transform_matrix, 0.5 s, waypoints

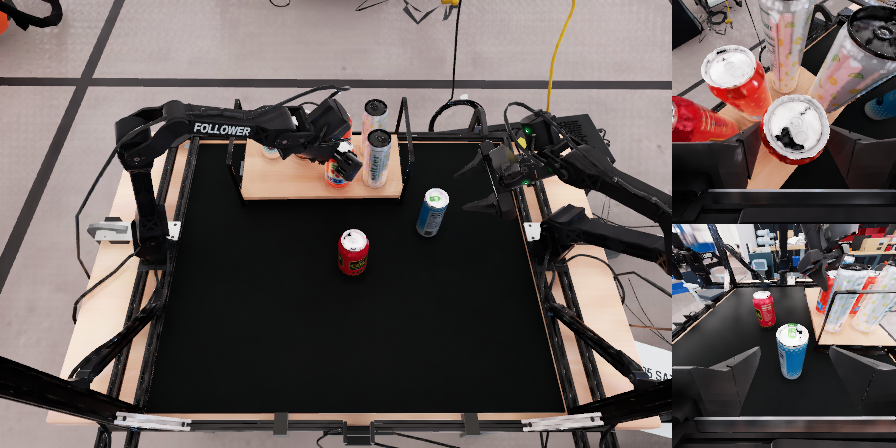R 80 -236 159, -8 90 -43, 100 8 -2, 79. L 195 30 140, 45 -45 -77, -72 -70 -1, 66. Camera -482 38 963, 51 0 -86, 0 -100 0
right matrix: -0.017 0.997 -0.081 0.080 0.428 0.081 0.900 -0.236 0.903 -0.020 -0.428 0.159; gripper: 0.079
left matrix: 0.532 -0.718 0.450 0.195 -0.557 -0.696 -0.452 0.030 0.638 -0.010 -0.770 0.140; gripper: 0.066

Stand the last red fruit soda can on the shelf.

left matrix: 0.530 -0.717 0.453 0.195 -0.553 -0.697 -0.456 0.030 0.642 -0.009 -0.766 0.140; gripper: 0.080
